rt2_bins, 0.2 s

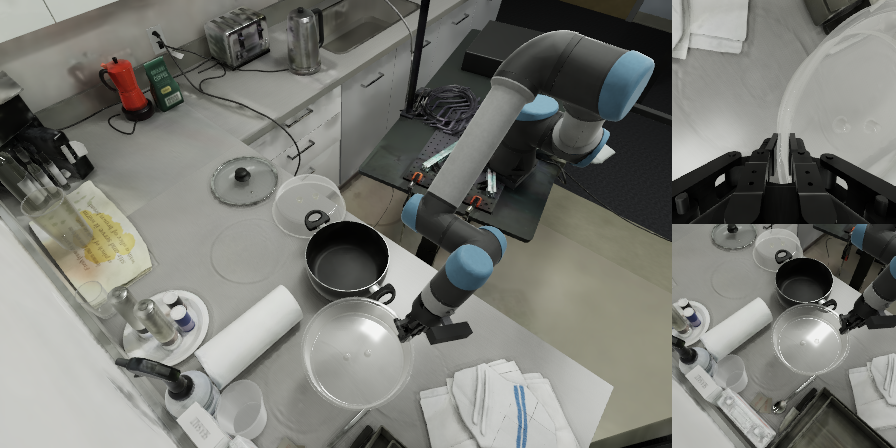R 722 153 168, 27 -14 -95, 85 -44 30, 9. Camera 1086 293 1048, -43 -44 -79, -72 69 0

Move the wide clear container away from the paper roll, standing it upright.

0 116 159 123 127 128 85 255
